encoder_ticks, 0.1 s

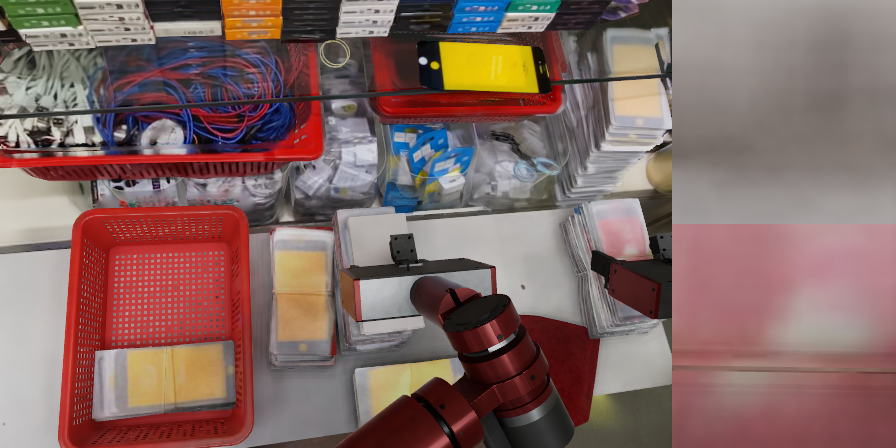R joints 138 -71 19 85 23 -74 -116, 502 -315 74, 52 0 -85, -1 -100 0, 78. L joints -128 -127 148 -36 3 77 -65, 507 36 102, 36 0 -93, 0 -100 0, 78. Camera 367 208 781, 29 -15 -94, -12 -99 12
3617,1241,2269,3013,2307,1210,724,78,588,604,3728,1633,2085,2920,1304,78

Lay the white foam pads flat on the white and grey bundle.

3623,1242,2273,3022,2312,1199,722,43,587,605,3728,1626,2083,2927,1307,78
